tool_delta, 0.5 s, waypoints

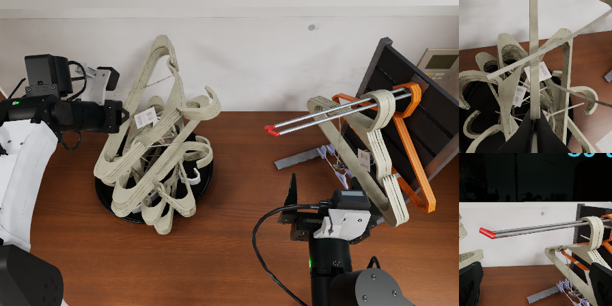R 147 415 249, 8 -14 99, 100 0 -8, 95. L -248 487 477, 33 67 66, 94 -19 -29, 4. Camera 779, -1 80 60, 100 1 0

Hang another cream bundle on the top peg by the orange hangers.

R500500500500500500500 L441644528467527415496
